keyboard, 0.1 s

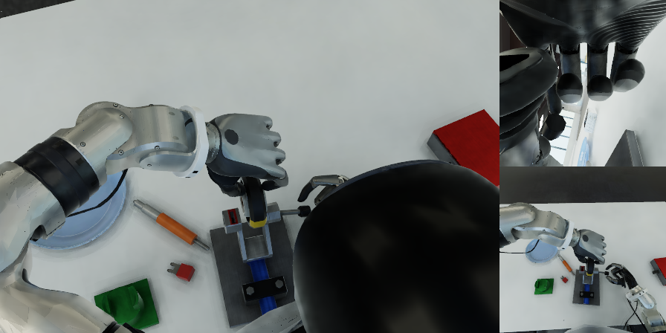R 78 632 300, -98 -6 -21, 21 -1 -98, 25, tips -5 -71 135, -6 -110 134, 5 -76 88, 19 -80 85, 30 -85 75. L 4 536 283, -1 100 -1, 97 1 23, 20, tips -1 79 133, -3 112 133, 7 79 84, 22 81 85, 36 82 77. Camera 714, 0 86 50, 100 0 0

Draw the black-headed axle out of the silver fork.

R> d8 r2 w3 z5 L> a16 r8 s6 k4 q3 j4 x20
